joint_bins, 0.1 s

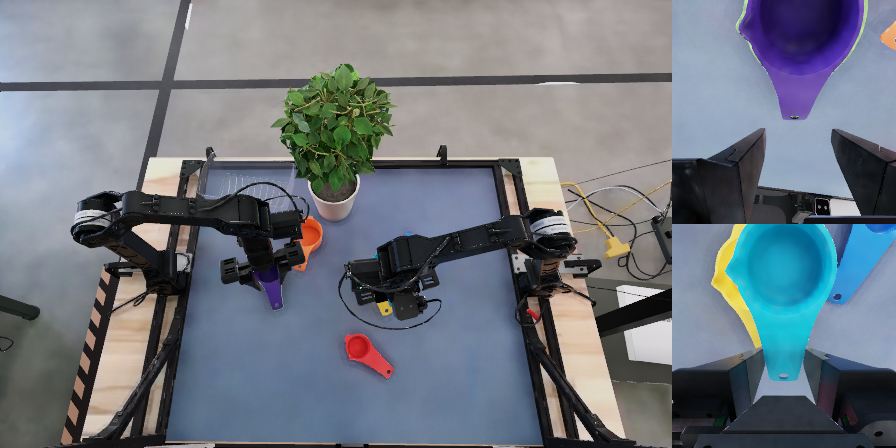R joints 6 113 87 -65 1 -98, -34 -95 84, 1 -1 -100, 24 -97 1, 33. L joints 9 88 59 -60 22 -97, -23 192 105, -38 -10 -92, 29 -96 -1, 46. Camera -292 27 1025, 42 1 -91, 1 -100 -1

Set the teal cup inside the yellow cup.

129 132 133 126 128 125 0 128 128 128 128 128 128 147
